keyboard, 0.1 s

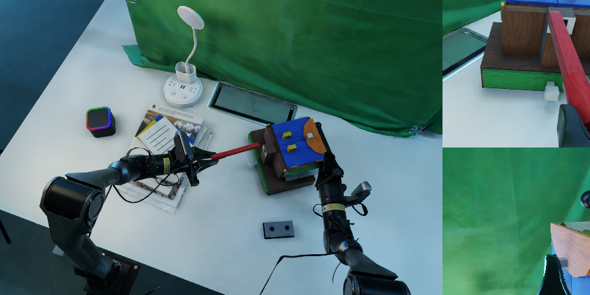R 294 878 363, 3 11 99, -2 99 -11, 45. L -25 895 379, 91 32 25, 28 -4 -96, 16. Camera 1020, 0 91 42, 100 0 0

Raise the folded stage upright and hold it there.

R> a1 L> a2 f2 i1 x16
